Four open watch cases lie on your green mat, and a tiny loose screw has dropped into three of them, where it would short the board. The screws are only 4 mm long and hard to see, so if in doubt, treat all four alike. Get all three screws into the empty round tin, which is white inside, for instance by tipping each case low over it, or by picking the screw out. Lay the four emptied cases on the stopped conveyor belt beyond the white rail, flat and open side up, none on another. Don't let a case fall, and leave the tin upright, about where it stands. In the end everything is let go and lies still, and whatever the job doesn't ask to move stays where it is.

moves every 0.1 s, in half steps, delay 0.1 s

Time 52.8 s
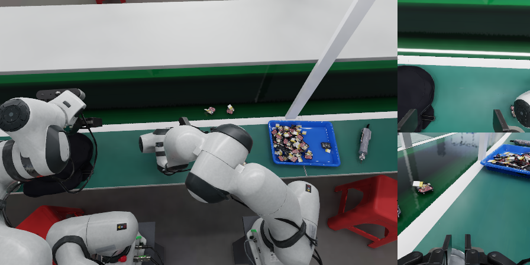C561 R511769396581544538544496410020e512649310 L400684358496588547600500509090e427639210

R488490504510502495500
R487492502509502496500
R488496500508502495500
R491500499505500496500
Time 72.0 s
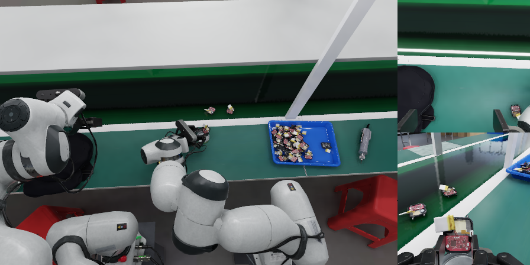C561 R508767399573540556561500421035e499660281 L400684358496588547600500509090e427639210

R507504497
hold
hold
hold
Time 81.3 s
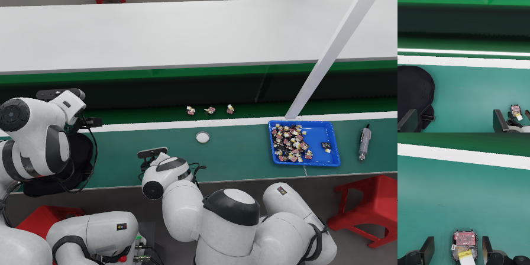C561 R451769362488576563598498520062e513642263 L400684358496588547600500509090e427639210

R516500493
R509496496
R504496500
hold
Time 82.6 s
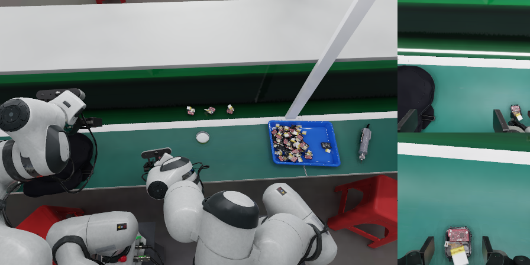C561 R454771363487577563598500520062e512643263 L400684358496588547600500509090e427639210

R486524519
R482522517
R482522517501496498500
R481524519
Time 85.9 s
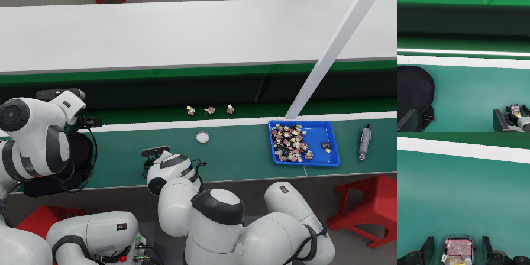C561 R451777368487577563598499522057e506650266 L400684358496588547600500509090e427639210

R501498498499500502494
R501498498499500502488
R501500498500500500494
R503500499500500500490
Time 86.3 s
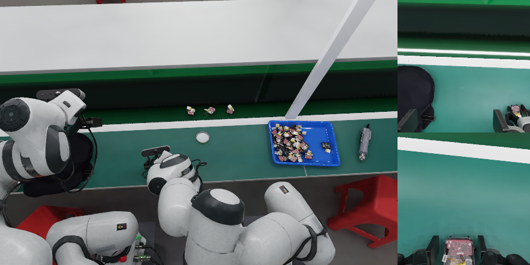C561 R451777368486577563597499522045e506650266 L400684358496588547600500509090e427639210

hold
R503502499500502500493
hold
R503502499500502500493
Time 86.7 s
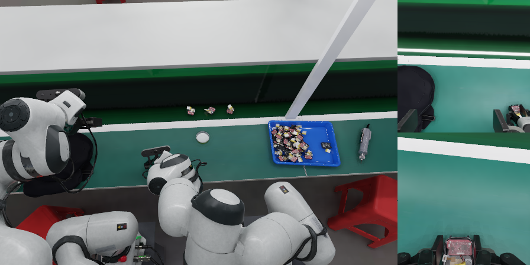C561 R451777367486577563597499522038e506650265 L400684358496588547600500509090e427639210

hold
R501502498500500500493
R500502500500500500495
R500502500500500500491
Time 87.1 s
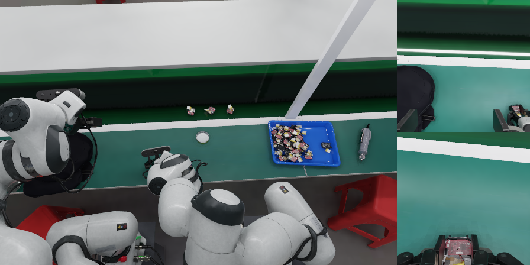C561 R451777367486577563598499522035e506650265 L400684358496588547600500509090e427639210

R500502500500500500491
R500488500500500500484
R500474500500500500484
R503452502500502500484
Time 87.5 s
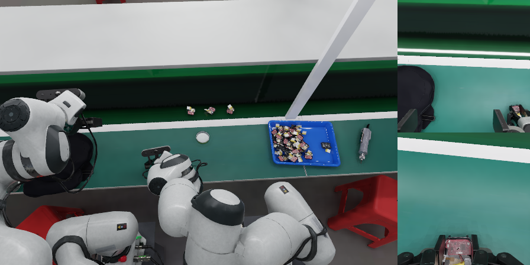C561 R451776368486576563598499522035e507649265 L400684358496588547600500509090e427639210

R506434501500504500490
R526438507498518499490
R542452512497530498490
R558470517494540499490
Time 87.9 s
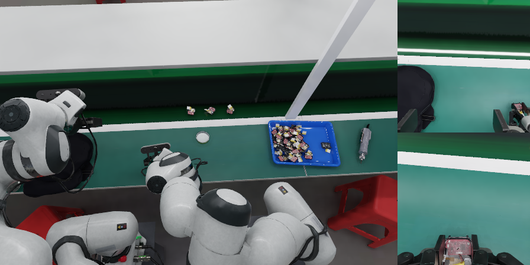C561 R453769370490575565599499515035e510645265 L400684358496588547600500509090e427639210

R563482523496546500490
R565492524494550501490
R562498529494554501490
R560498532495556504490
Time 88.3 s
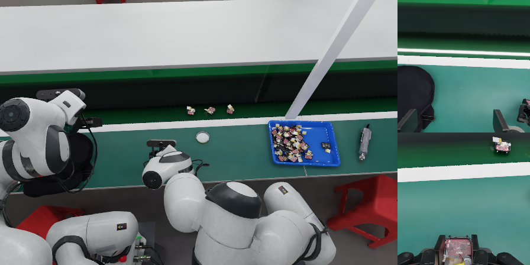C561 R464768374507575565600498492035e513640268 L400684358496588547600500509090e427639210

R555496537497556505490
R547490541499554506490
R544488544500554504490
R544488544500556504490
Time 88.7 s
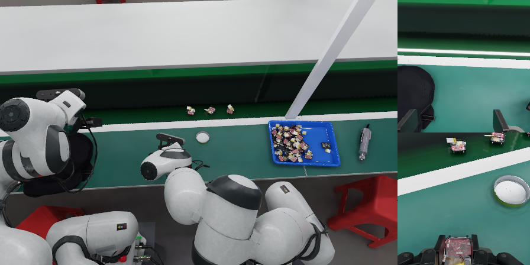C561 R476768379525576560594497465035e513640272 L400684358496588547600500509090e427639210

R542488542501556506490
R543490545501556506490
R543490548501556506490
R544492551502556504490
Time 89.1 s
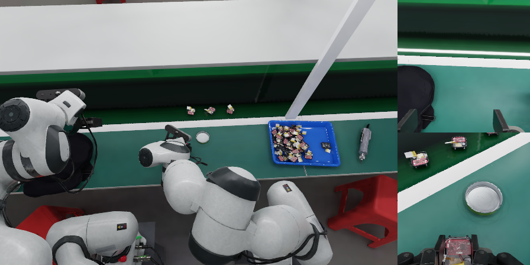C561 R486768384539577551581497441035e512640277 L400684358496588547600500509090e427639210

R543492552503556502490
R542494554501556506490
R538496552499552509490
R525498546500538507490
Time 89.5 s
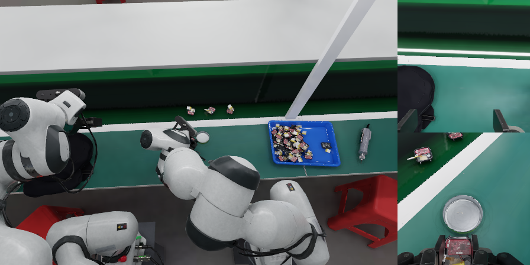C561 R495767389549579536562497422035e512640284 L400684358496588547600500509090e427639210

R519498542497532512490
R514498535495530516490
R505496526496522514490
R497492520492516516490
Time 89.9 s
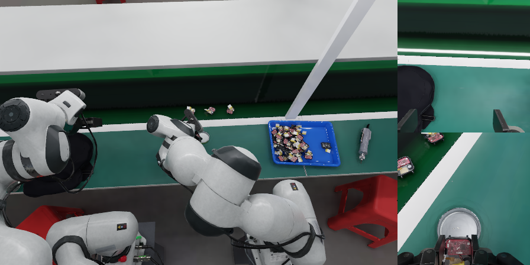C561 R500769393549583528550499413035e512640291 L400684358496588547600500509090e427639210

R489492514489510521490
R483492508485504528490
R482492510484502533490
R486494510485500535490
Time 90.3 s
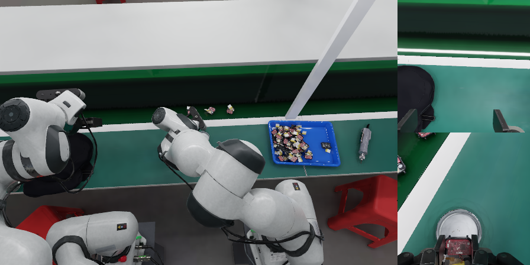C561 R500770394542588521547499412035e515638295 L400684358496588547600500509090e427639210

R489496507485500535490
R491496504485500535490
R489494503486500534490
R489490503486500534490
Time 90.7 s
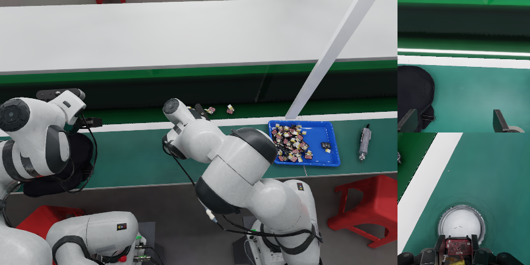C561 R500771394528595513547498411035e521634301 L400684358496588547600500509090e427639210

R489486503486500534490
R488480504486500534490
R490478505486500534490
R489474507486500534490
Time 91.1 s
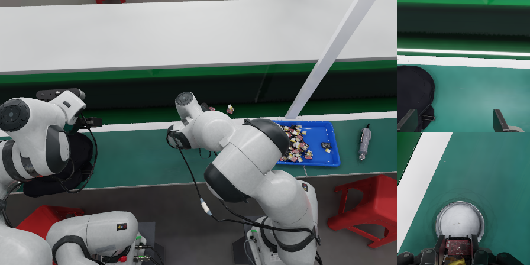C561 R500772394514599505546498411035e527631306 L400684358496588547600500509090e427639210

R490472508488500535490
R490472508488500535490
R493470507487500537490
R493470507485500540490
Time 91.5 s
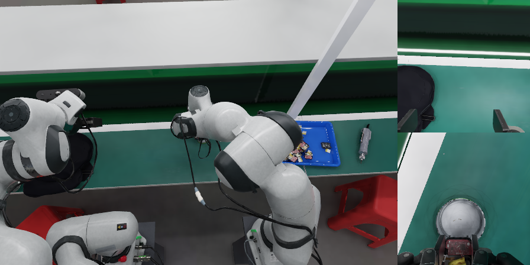C561 R499771394498600497547499412036e534629311 L400684358496588547600500509090e427639210

R494470506482500541490
R495470504483500534490
R494470506488500528490
R489472507491500518490
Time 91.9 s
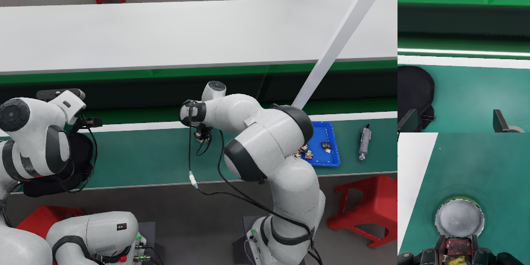C561 R501770394481598489546499411036e539628315 L400684358496588547600500509090e427639210

R484474507495500511490
R483476508497500508490
R484478511499500506490
R485478512
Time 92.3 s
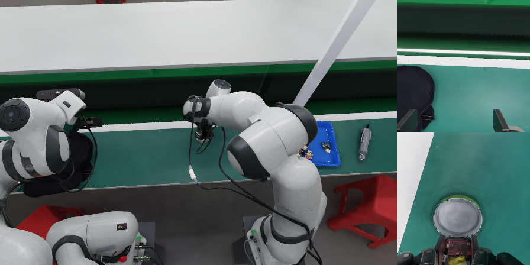C561 R500769393478597488547499412036e541627316 L400684358496588547600500509090e427639210

R492480514
R495486511
R500494507
hold
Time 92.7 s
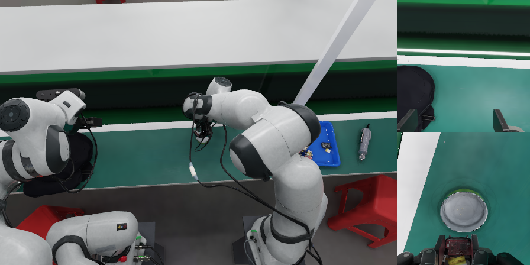C561 R499767395475596487546500411036e542627316 L400684358496588547600500509090e427639210

R501504498
R501504498
R501504498
R503504499
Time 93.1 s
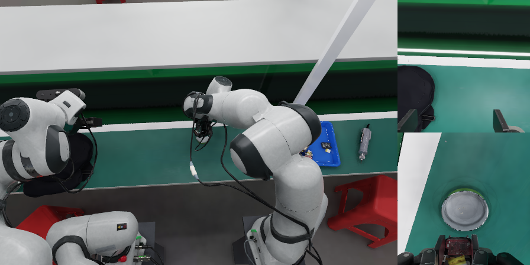C561 R498767395475596487546500411036e542627316 L400684358496588547600500509090e427639210

R504504500
R504504500
R504504500
R504504500
R503504499
R503504499
R503504499
R503504499
R503504499
R503504499
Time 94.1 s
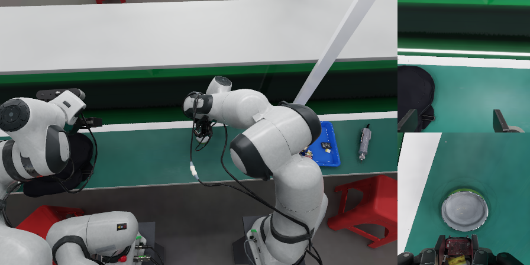C561 R499767395476596487547500412036e542627316 L400684358496588547600500509090e427639210

R503504499
R502504501
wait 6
R499492502503498495490
R499482502506496490490
R498476503514492478490
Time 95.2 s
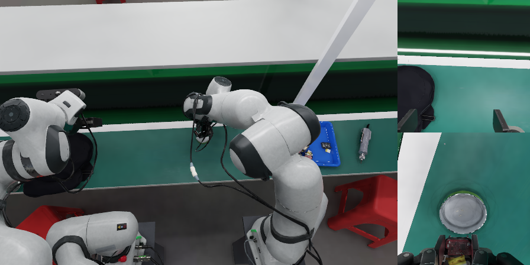C561 R500767395479597487548499412036e541627315 L400684358496588547600500509090e427639210

R495468504520490468490
R478468517525488464490
R460472530528486463490
R445478551527486467490
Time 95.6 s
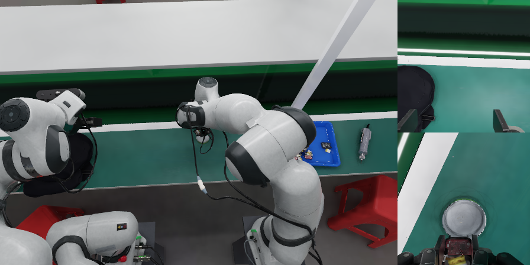C561 R499765396499600497555498416036e537627312 L400684358496588547600500509090e427639210

R441488572525488471490
R444500583524490473490
R446510591522490472490
R445512593522490469490
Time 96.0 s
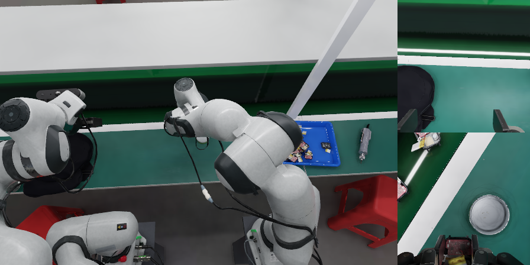C561 R490762404512599511561501421036e529631309 L400684358496588547600500509090e427639210

R443510592520492468490
R439510591522492469490
R439510591522492469490
R440510590523492470490
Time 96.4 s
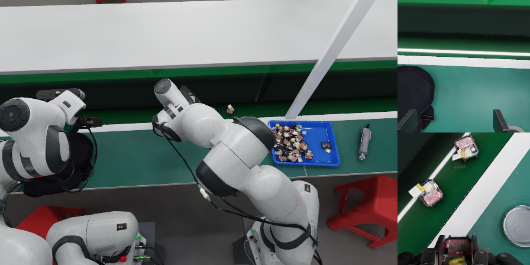C561 R481763416525594523566501425036e518642311 L400684358496588547600500509090e427639210

R442522589523492470490
R445532588525492471490
R448538583524492473490
R463534567518496478490
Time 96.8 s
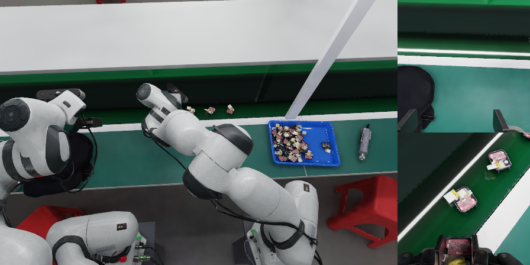C561 R473766427535587535571500430036e509655313 L400684358496588547600500509090e427639210

R471536555516496482490
R479532546515498483490
R485530540513498487490
R488526535512500489490e491558522
